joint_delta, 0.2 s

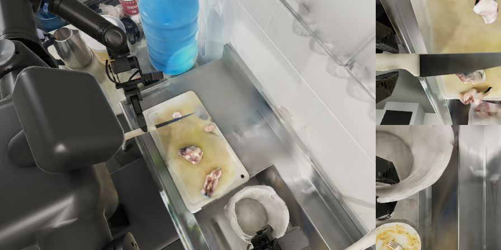R joints -10 -78 38 -110 -96 26 -31, 413 -396 178, 51 -1 -86, -1 -100 1, 9. L joints 79 95 43 -124 124 43 0, 177 156 245, -14 -71 -69, -4 -69 72, 32. Camera 172 -211 1080, 18 33 -93, 88 -48 0

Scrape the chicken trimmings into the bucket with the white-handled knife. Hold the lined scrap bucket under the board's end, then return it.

R533502512501521466509491 L536566490493526424486468
